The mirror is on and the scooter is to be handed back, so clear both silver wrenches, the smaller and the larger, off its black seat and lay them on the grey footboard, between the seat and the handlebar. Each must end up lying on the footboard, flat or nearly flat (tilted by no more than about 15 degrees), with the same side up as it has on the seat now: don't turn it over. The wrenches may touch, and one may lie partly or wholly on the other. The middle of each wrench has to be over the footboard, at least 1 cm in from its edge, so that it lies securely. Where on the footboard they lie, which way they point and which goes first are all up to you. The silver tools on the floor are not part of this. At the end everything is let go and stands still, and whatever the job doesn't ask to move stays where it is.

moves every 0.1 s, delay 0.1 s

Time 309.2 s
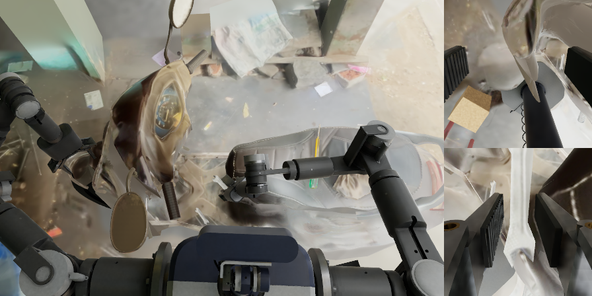C566 R504804344477592531570494571026e601734342 L395755348500600501578499563074e338714312

R472519480499504504500e475565462
R478518480498506503500e476559458
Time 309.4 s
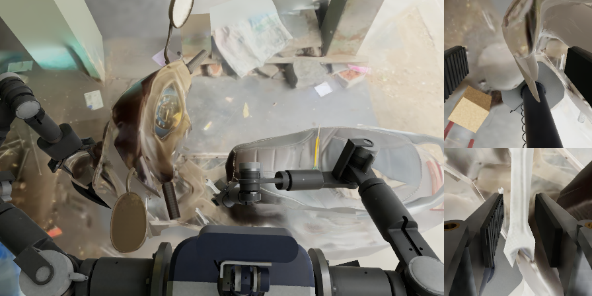C566 R498808342475591532572495569026e596748336 L395755348500600501578499563074e338714312

R484517481497507502500e478551457
R489516482496508501500e480543457
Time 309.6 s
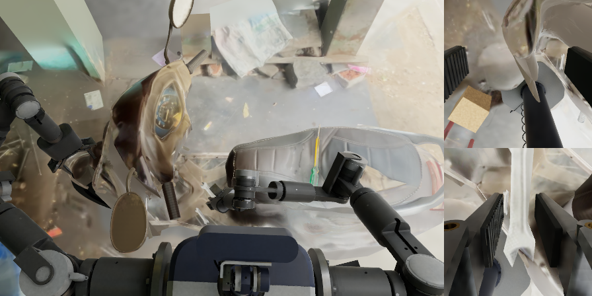C566 R494812339475591534576497565026e589762326 L395755348500600501578499563074e338714312

R494515484495508500500e483536460
R497514485495507500500e486528464
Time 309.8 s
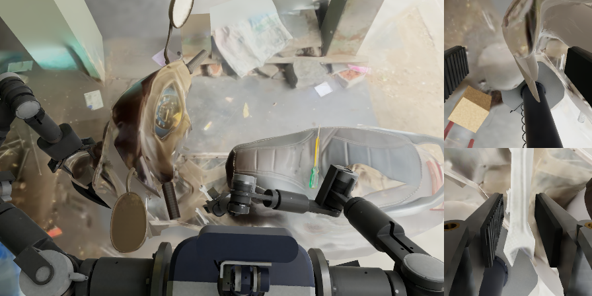C566 R493815337477592533580498560026e586769318 L395755348500600501578499563074e338714312

R500512487496506500500e489521470
R501509489497504499500e492515478
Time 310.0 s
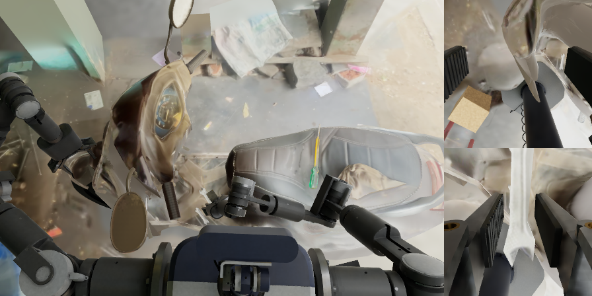C566 R493817335478592532582499558026e584773313 L395755348500600501578499563074e338714312

R500506493498502499500e494508486
R499502496e497503494
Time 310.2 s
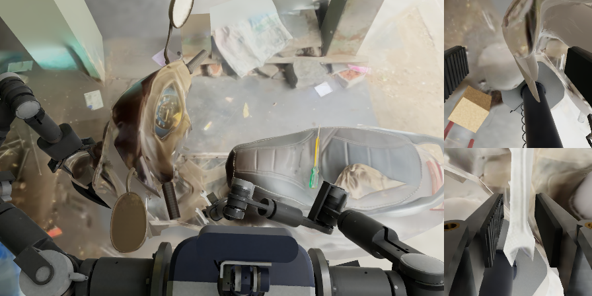C566 R493818333480593531583500556026e582776309 L395755348500600501578499563074e338714312

hold
hold
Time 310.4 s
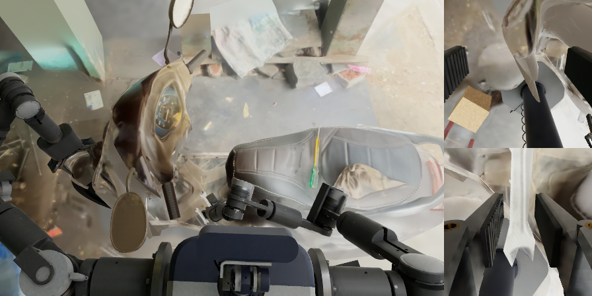C566 R493819333480593530583500555026e581776308 L395755348500600501578499563074e338714312

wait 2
R498502502e500501499
R494509506500501501500e501503497
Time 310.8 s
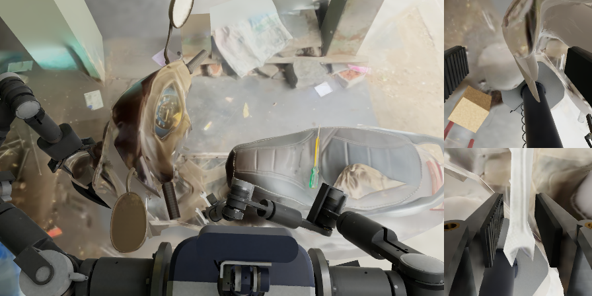C566 R493819333480593530583500555026e581776308 L395755348500600501578499563074e338714312

R489519511500502502500e501505494
R486529515499503503500e502507491
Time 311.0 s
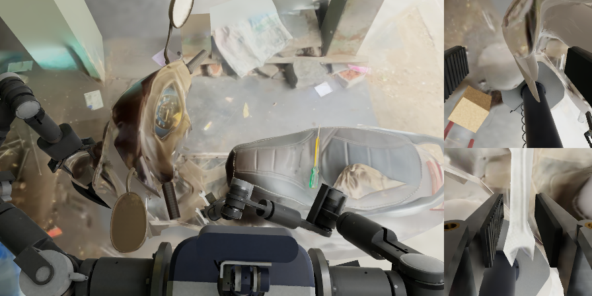C566 R490822336478593531584501554026e581777307 L395755348500600501578499563074e338714312

R486538519499503503500e502509488
R487546522500503502500e501510486
